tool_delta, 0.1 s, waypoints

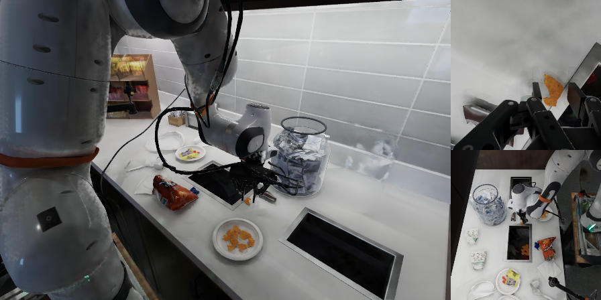R 77 550 608, -4 100 -2, -97 -4 24, 36. Camera 574, -1 50 87, 100 1 0

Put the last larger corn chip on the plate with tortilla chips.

R496501510498496499501
